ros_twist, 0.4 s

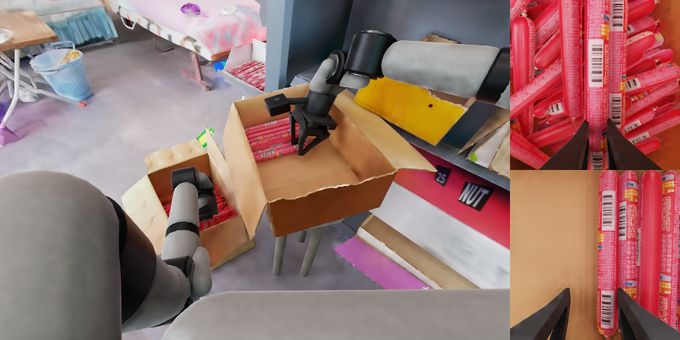R 507 -45 481, -14 27 -95, 97 23 -8, 39. L 520 218 170, 21 -2 -98, 17 -98 6, 14. Base. Camera 64 58 864, 69 0 -72, -1 -100 0

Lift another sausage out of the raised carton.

right_twist: {linear: {x: 0.002, y: 0.006, z: 0.012}, angular: {x: 0.02, y: -0.01, z: 0.01}}
right_gripper: {position: 0.040}
left_twist: {linear: {x: 0.000, y: 0.000, z: 0.000}, angular: {x: 0.00, y: 0.00, z: 0.00}}
left_gripper: {position: 0.007}
cmd_vel: {linear: {x: 0.000, y: 0.000}, angular: {z: 0.000}}
